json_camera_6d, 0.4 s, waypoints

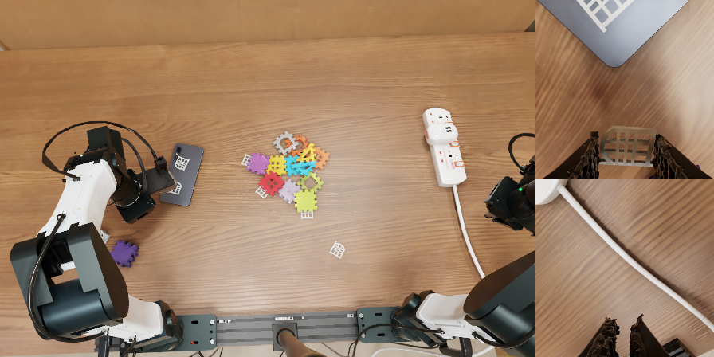R 458 73 779, 0 34 94, 77 60 -22, 6. L -287 61 878, 1 33 94, 56 78 -28, 31. Camera 908, -1 -33 -94
{"right": {"position": [0.458, 0.073, 0.779], "rotation": [0.636, -0.725, 0.263, 0.772, 0.597, -0.220], "gripper": 0.006}, "left": {"position": [-0.287, 0.061, 0.878], "rotation": [0.827, -0.533, 0.177, 0.562, 0.777, -0.284], "gripper": 0.031}}

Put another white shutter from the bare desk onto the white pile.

{"right": {"position": [0.458, 0.073, 0.779], "rotation": [0.636, -0.726, 0.263, 0.772, 0.597, -0.220], "gripper": 0.005}, "left": {"position": [-0.361, 0.098, 0.861], "rotation": [0.698, -0.680, 0.225, 0.716, 0.661, -0.226], "gripper": 0.025}}
